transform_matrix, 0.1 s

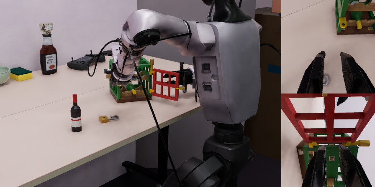R 239 -33 77, 35 94 -2, 0 2 100, 19. L 259 180 107, 68 -40 -62, -51 -86 -2, 22. Camera -585 954 466, 66 -68 -32, -72 -69 0
right matrix: -0.936 -0.002 0.351 0.239 0.351 0.022 0.936 -0.033 -0.010 1.000 -0.020 0.077; gripper: 0.019
left matrix: 0.523 -0.514 0.680 0.259 -0.329 -0.857 -0.396 0.180 0.787 -0.017 -0.617 0.107; gripper: 0.022

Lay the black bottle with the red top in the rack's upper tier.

right matrix: -0.936 -0.001 0.351 0.239 0.351 0.022 0.936 -0.033 -0.009 1.000 -0.021 0.077
left matrix: 0.637 -0.500 0.587 0.253 -0.365 -0.866 -0.341 0.220 0.679 0.003 -0.734 0.118; gripper: 0.029
